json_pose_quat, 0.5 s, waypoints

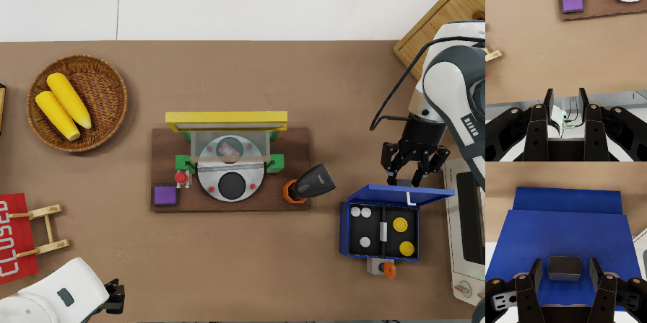R 526 -358 138, -79 9 -61, -7 -100 -5, 57. L 342 264 303, 0 0 -100, -11 -99 0, 35. Camera 484 11 870, 13 1 -99, -1 -100 -1
{"right": {"position": [0.526, -0.358, 0.138], "rotation": [0.040, -0.896, 0.020, 0.441], "gripper": 0.057}, "left": {"position": [0.342, 0.264, 0.303], "rotation": [0.002, -0.999, 0.053, 0.000], "gripper": 0.035}}

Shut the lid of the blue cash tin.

{"right": {"position": [0.521, -0.358, 0.138], "rotation": [0.031, -0.900, 0.032, 0.434], "gripper": 0.058}, "left": {"rotation": [0.001, -0.999, 0.050, 0.001]}}
